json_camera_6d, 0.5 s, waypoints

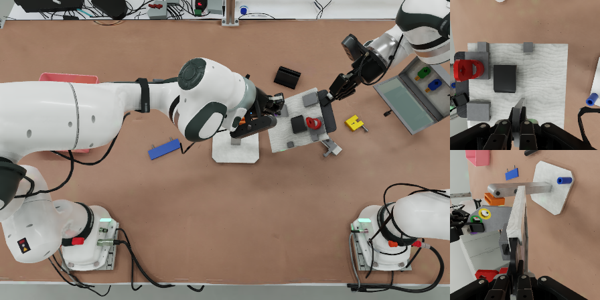R 303 -144 809, -68 61 41, 58 11 81, 8. L 153 -114 803, 63 11 77, -76 26 59, 8. Camera 1036, 0 -36 -93
{"right": {"position": [0.303, -0.144, 0.809], "rotation": [-0.449, -0.788, 0.422, 0.576, 0.106, 0.811], "gripper": 0.008}, "left": {"position": [0.153, -0.114, 0.803], "rotation": [0.135, 0.960, -0.245, -0.764, 0.258, 0.591], "gripper": 0.008}}

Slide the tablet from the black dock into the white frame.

{"right": {"position": [0.303, -0.144, 0.809], "rotation": [-0.446, -0.790, 0.420, 0.576, 0.106, 0.810], "gripper": 0.030}, "left": {"position": [0.152, -0.114, 0.804], "rotation": [0.134, 0.960, -0.245, -0.765, 0.257, 0.590], "gripper": 0.000}}
